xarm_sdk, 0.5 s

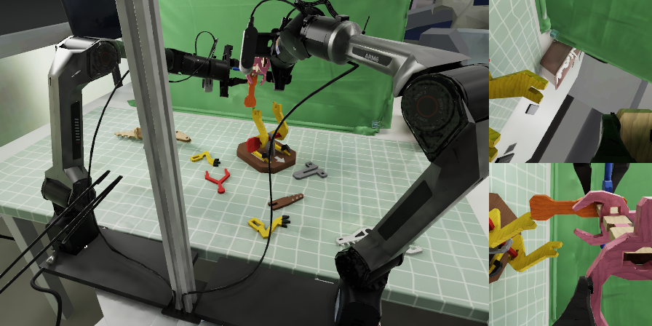R 329 -60 341, 82 36 -45, 47 3 88, 65. L 493 53 252, 59 -76 -28, 47 4 88, 24. Camera -390 -207 531, 81 25 -54, 29 -96 0
right.set_servo_cartesian([329.4, -59.5, 341.4, 116.8, -8.2, 109.9])
right.set_gripper_position(555)
left.set_servo_cartesian([492.9, 53.1, 252.0, 107.7, 22.1, 44.9])
left.set_gripper_position(203)

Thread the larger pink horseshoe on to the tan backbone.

right.set_servo_cartesian([328.4, -64.0, 342.6, 117.0, -7.9, 109.1])
right.set_gripper_position(200)
left.set_servo_cartesian([492.1, 52.1, 253.1, 107.5, 22.0, 43.9])
left.set_gripper_position(0)
